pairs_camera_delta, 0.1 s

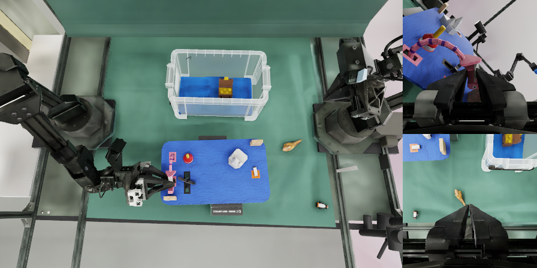R 310 -88 612, -41 27 87, 1 -95 30, 0. L -87 127 678, 100 -3 1, 2 37 -93, 11. Camera 873, -1 -30 -95

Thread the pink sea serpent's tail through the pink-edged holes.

R: position x=+0 y=+0 z=+0 rotation rx=+0.1 ry=+0.0 rz=-0.1 | L: position x=-1 y=-2 z=+1 rotation rx=-2.2 ry=+0.1 rz=+0.0 grip=-11
